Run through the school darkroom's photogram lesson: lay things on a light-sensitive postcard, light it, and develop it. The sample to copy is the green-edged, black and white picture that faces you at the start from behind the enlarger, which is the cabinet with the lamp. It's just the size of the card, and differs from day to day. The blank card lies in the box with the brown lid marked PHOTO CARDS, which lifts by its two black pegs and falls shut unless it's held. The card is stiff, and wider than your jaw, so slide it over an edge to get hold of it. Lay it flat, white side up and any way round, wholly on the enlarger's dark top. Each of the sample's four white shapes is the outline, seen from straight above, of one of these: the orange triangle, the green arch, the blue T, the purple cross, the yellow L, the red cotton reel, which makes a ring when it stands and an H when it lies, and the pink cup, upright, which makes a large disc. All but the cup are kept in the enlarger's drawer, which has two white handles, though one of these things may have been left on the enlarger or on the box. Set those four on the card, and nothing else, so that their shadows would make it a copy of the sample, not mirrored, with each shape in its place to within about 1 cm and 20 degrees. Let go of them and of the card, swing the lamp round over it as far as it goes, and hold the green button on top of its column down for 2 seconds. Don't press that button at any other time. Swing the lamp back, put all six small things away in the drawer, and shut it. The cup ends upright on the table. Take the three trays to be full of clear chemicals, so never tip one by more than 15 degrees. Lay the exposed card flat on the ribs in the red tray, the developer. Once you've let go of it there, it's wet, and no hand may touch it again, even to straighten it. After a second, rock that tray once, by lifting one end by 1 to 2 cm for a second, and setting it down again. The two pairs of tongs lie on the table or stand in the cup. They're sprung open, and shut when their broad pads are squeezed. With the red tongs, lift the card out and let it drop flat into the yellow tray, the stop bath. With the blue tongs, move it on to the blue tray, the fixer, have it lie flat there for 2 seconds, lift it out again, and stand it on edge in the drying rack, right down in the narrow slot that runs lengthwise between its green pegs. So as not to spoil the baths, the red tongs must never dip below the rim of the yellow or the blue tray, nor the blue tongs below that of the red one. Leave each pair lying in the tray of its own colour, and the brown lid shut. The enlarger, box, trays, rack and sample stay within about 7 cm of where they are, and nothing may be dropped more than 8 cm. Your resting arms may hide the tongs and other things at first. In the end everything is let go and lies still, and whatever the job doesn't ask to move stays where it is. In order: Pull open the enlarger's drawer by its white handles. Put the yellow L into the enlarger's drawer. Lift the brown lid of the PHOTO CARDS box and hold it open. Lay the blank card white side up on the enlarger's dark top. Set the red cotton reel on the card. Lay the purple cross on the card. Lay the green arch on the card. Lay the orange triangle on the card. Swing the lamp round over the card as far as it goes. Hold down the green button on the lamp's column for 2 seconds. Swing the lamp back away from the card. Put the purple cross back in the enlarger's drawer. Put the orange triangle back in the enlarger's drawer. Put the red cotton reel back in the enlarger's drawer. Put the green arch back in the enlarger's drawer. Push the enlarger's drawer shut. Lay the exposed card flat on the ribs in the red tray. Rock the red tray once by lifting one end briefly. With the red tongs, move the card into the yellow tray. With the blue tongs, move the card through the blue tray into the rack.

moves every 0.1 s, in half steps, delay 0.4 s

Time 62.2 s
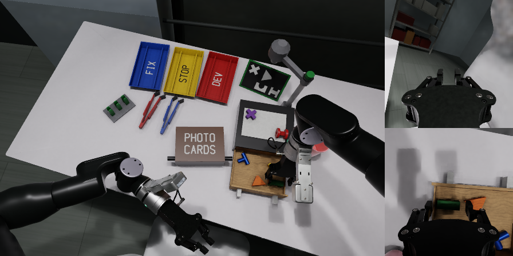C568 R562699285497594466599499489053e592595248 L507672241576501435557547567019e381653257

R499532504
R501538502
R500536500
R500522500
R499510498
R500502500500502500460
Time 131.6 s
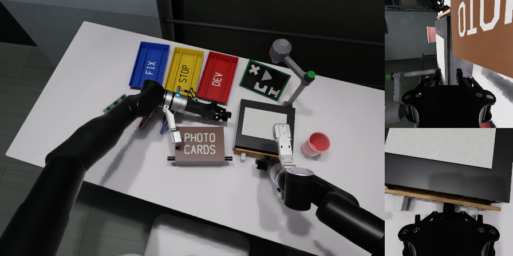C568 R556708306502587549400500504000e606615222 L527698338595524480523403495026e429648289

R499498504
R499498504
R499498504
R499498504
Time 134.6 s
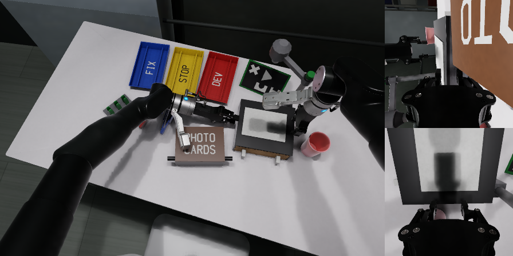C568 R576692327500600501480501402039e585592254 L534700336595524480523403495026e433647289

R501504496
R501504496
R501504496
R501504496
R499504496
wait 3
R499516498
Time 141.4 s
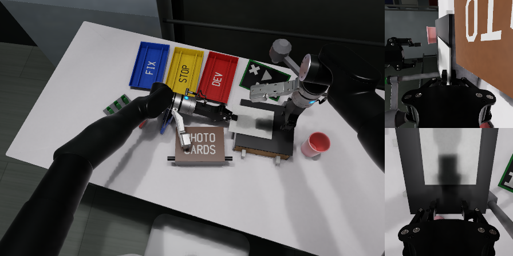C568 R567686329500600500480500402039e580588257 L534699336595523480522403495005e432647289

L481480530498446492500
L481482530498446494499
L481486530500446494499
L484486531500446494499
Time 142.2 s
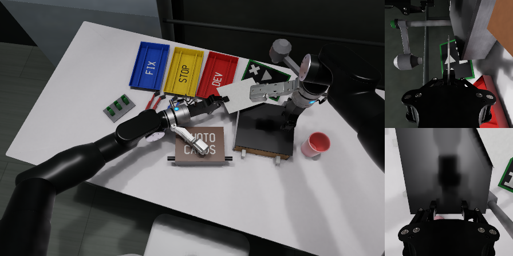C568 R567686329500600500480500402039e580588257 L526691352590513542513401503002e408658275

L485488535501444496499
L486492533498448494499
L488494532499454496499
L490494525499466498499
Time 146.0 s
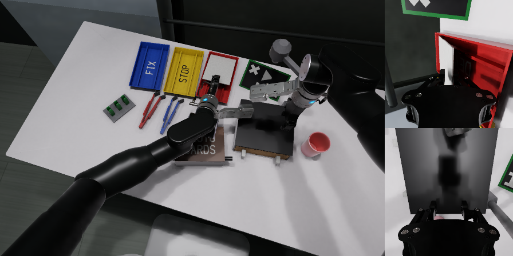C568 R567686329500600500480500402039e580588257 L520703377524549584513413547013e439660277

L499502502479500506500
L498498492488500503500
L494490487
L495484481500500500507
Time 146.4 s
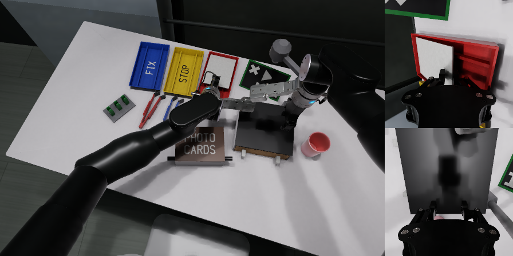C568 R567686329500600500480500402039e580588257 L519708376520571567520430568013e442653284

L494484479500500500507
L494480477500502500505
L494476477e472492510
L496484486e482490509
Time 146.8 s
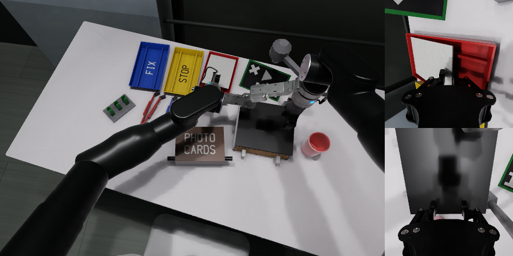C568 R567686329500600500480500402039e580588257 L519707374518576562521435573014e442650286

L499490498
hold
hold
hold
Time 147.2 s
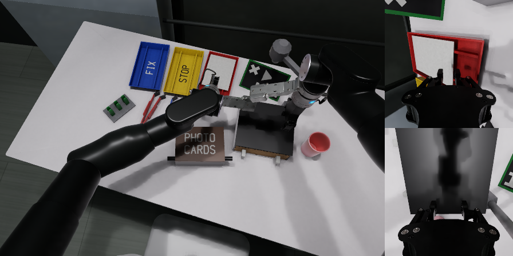C568 R567686329500600500480500402039e580588257 L517703370518576562521436574019e438650287

hold
L492506471489500505500
L485512446475500509500
L485508446475502507500
L486502456479502506500
L492502477488500503500
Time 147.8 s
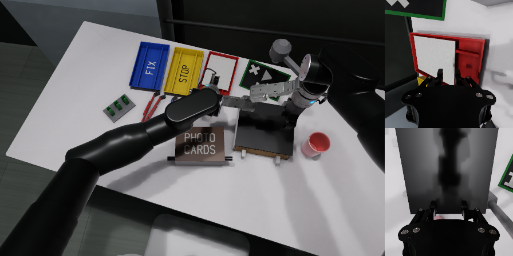C568 R567686329500600500480500402039e580588257 L517703369518577561521437574019e437649288

L499498496
hold
hold
L503514510
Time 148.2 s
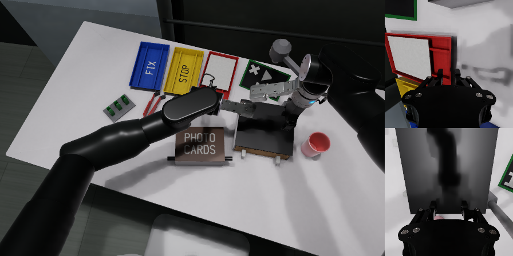C568 R567686329500600500480500402039e580588257 L514705358514587547525451584019e435646289

L507528517
L504538515
L504538514
L502524508
L500510500
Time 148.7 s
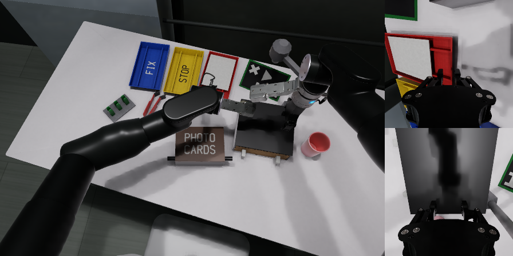C568 R567686329500600500480500402039e580588257 L514706360514587547525451583019e436646289

L499502498500500500494
L499502498500500500494
L499502498500500500490
L500502500500500500492
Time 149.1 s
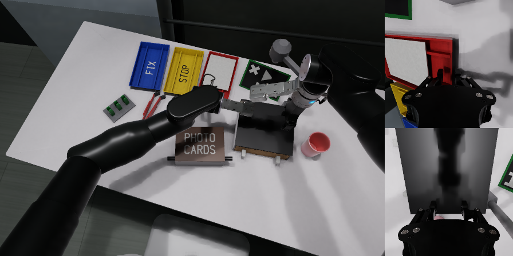C568 R567686329500600500480500402039e580588257 L515711362514587547525451584019e439648288

L500502500500500500493
L500502500500500500495
hold
hold
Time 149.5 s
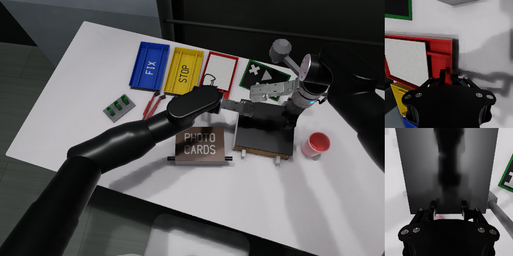C568 R567686329500600500480500402039e580588257 L515711362514587547525451584009e439648288

hold
hold
L500494500494500502504
L500486500488500503500
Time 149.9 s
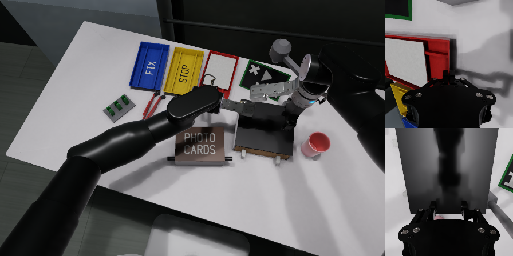C568 R567686329500600500480500402039e580588257 L515711362514587547525451584003e439647288

L501478502486500504500
L501474504488500503500
L501482504494500502500
L501492504e503484510
Le500488506
L499496502
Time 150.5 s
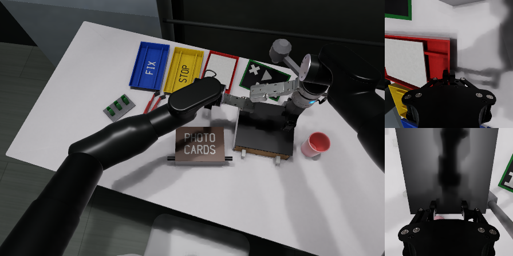C568 R567686329500600500480500402039e580588257 L515709362512591540526458587003e441644290

L499496502
L499496502
L499496502
hold
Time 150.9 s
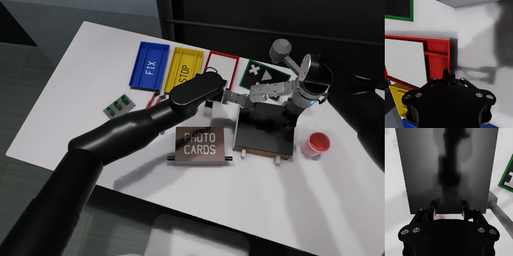C568 R567686329500600500480500402039e580588257 L515708362512591538526460588003e442642291

hold
hold
hold
hold
hold
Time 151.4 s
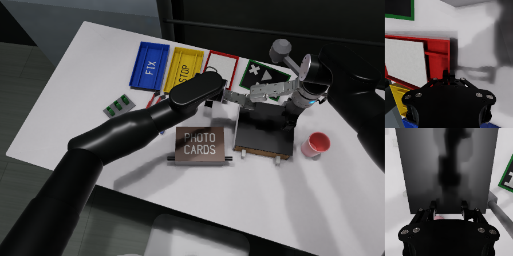C568 R567686329500600500480500402039e580588257 L515707362512591539526460588003e441642291

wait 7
L500508500506500498500
L499516498510500497500
L498526492510500497500
L500528492512500497500
L501518496508500498500
L500510494
L499504498498500501514
L499502498498500501514
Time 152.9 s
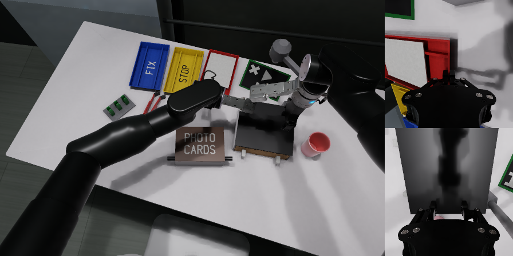C568 R567686329500600500480500402039e580588257 L515710363513588545525453585003e439645290

L499502498500500500511
hold
hold
L498506499
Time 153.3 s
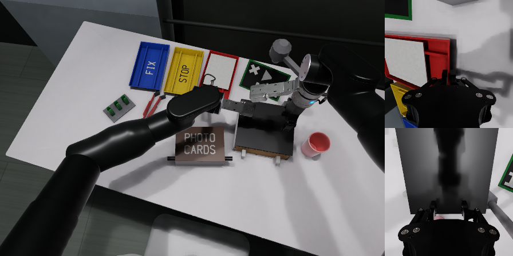C568 R567686329500600500480500402039e580588257 L515711362514587547525451584009e439646289

L498506499
L499504498
hold
hold
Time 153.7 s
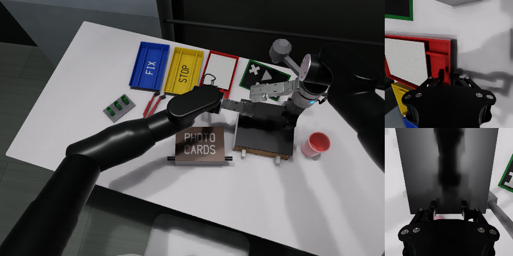C568 R567686329500600500480500402039e580588257 L515711362514587547525451583016e438646289

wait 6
L494476487
L489452474
L471442479502488485534
L455446487502476470534
L435466489499466459524
L428476489500464454507
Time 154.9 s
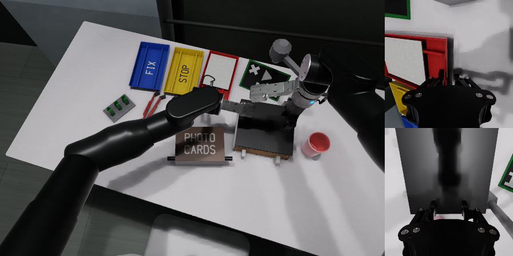C568 R567686329500600500480500402039e580588257 L514709360513588546524452584016e436647289

L422488488498462455500
L424494486497460453500
L424500486499460452500e472584381
L422506486497460453500e491580370
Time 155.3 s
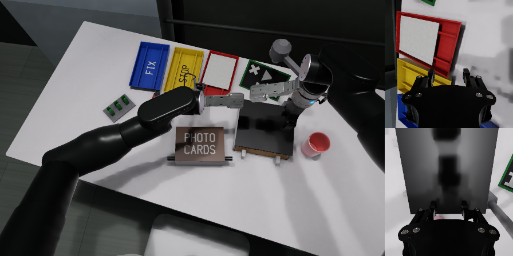C568 R567686329500600500480500402039e580588257 L505699358523582552497448585049e422652284

L422510486497458453500
L422512486497458453500
L421518484497460453500
L420522487497458453500
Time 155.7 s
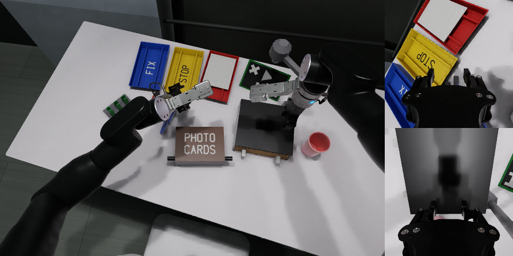C568 R567686329500600500480500402039e580588257 L489696357534572560457454578050e413667265

L422528488498460455500
L426530489499462457500
L444526493500472469500
L461520494499480480500
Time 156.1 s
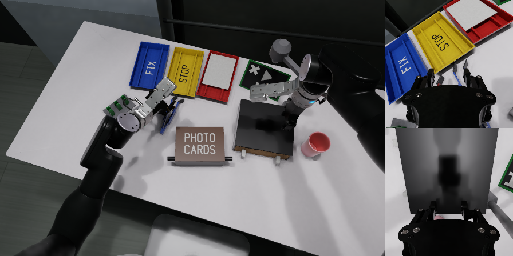C568 R567686329500600500480500402039e580588257 L474697356537560571425475561050e417677241

L481510497499490490500
L493504498e491500496
Le486500502
hold
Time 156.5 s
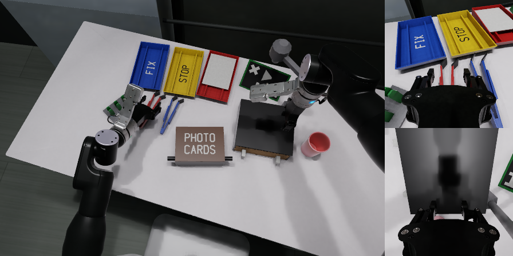C568 R567686329500600500480500402039e580588257 L462702354535551579409497542050e426680225

L504498499
hold
hold
hold
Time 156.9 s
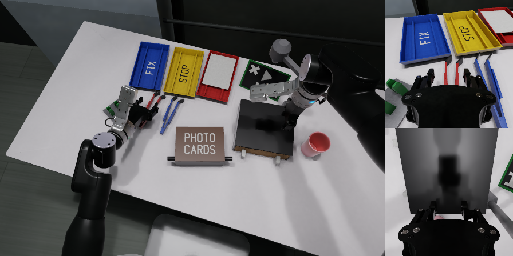C568 R567686329500600500480500402039e580588257 L460703354534550580408499539050e426680223

L502518499
L502540499
L501552498
L501548498e480498501
L502526499e480498503
L499512498
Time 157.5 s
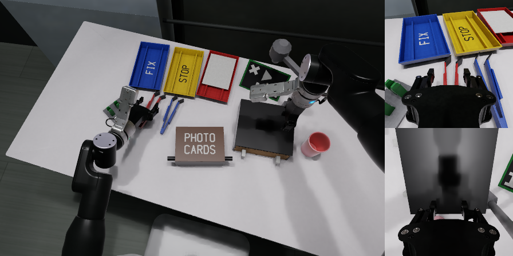C568 R567686329500600500480500402039e580588257 L460705354534549580408499539050e425680223

L502502499500502500473
L500500500500502500473
L500500500500502500482
hold
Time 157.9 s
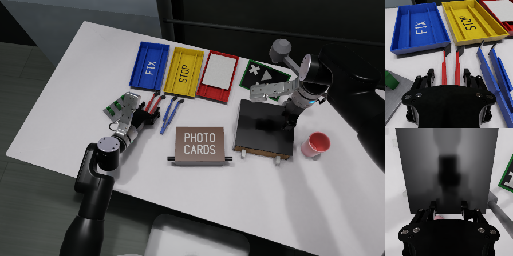C568 R567686329500600500480500402039e580588257 L460712354534550580408500539050e423679223

hold
hold
hold
hold
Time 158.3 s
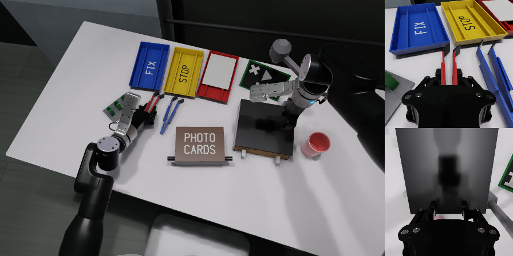C568 R567686329500600500480500402039e580588257 L460712354534550580408499540025e423679223

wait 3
L502468499
L502436499499498498500
L525418508489490482500
L546424510479480468500
L566434515474476459500e599500543
L570448514471474456500e610488545
L568462514471472456500
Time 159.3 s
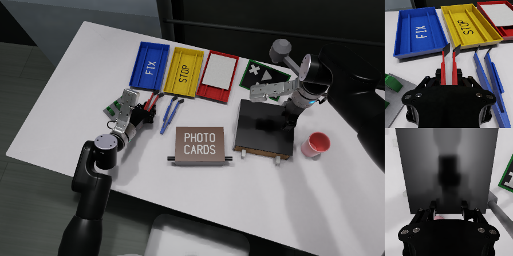C568 R567686329500600500480500402039e580588257 L461706353534552578408503539025e425679224

L572468513469472455500
L571478510467474455500
L571482510465472456500
L577486508465472454500
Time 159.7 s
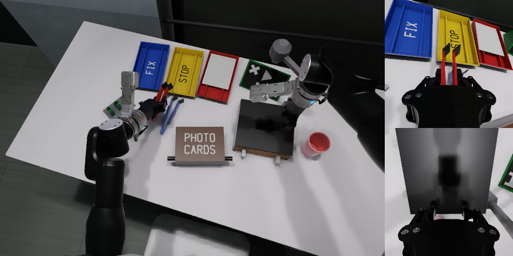C568 R567686329500600500480500402039e580588257 L473696355536558573408535518025e442679232

L581488507463472454500e502492545
L573494509466476458500
L569496510468476459500
L569500508467474457500e502492529
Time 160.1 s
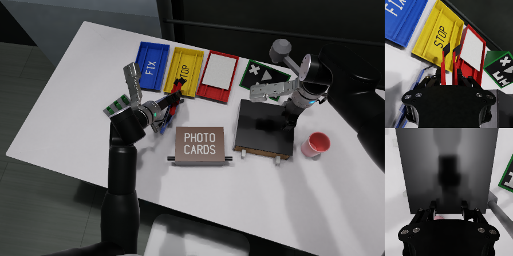C568 R567686329500600500480500402039e580588257 L486692356541561567423563490025e451676239

L570504506468476459500e497494526
L564514505469478463500
L564516505469478463500
L549510505478482471500e498496515
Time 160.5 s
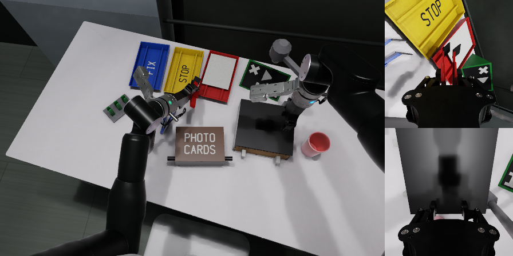C568 R567686329500600500480500402039e580588257 L501691358550563560453578458025e453674246

L534508503485488483500e489500513
L515504502494496493500
L506500500
hold
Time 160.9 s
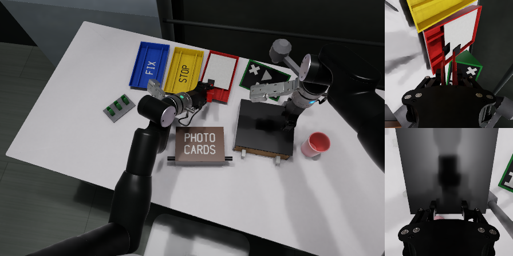C568 R567686329500600500480500402039e580588257 L514694359557560556484575436025e453673250

L502496501
L502496501
hold
hold
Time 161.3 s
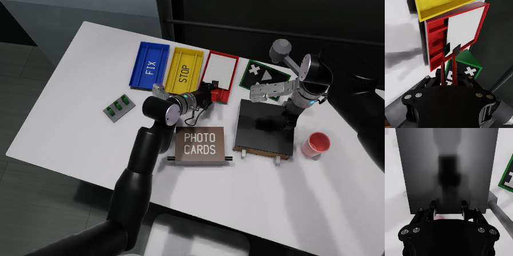C568 R567686329500600500480500402039e580588257 L517695359558560555490572432025e452673251

hold
L502514499
L502530501501498502500
L502540499
L501538496e457510508
L500526500e449508518
L495522504
L504506514
L505500519e477492531
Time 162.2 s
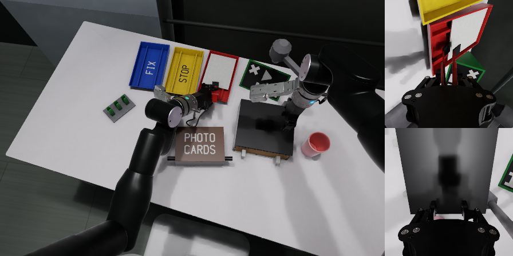C568 R567686329500600500480500402039e580588257 L518699360558559556491573432025e451673251

L506496523e471490537
L502500524
L504500514
L501500504
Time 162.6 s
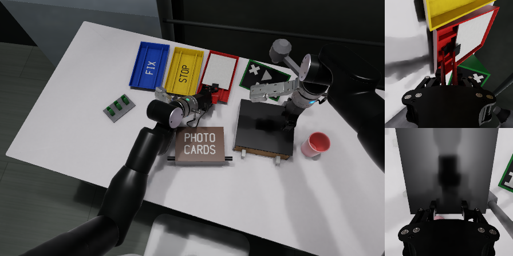C568 R567686329500600500480500402039e580588257 L518702361558560555490572432025e445673255

L500500500502500499476
L500500500502500499476
L499502498500500500485
L499504496498500501485
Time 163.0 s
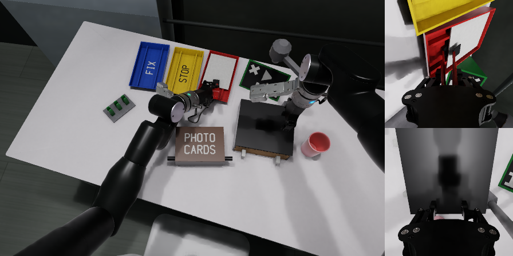C568 R567686329500600500480500402039e580588257 L518702365557560556490573432025e442672259

L499504498498500501485
L499504498
L499504498
L499504498
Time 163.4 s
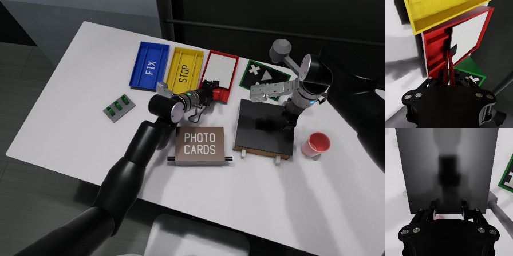C568 R567686329500600500480500402039e580588257 L519702365558559556490573433016e442672260

L499504498
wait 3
L498476499
L498450499
L480434510498498501490
L459432517496496499490e463486537
L427446528492494500490e446482544
L407466532488494508490
L404470535485492506490
L404468537486492504490
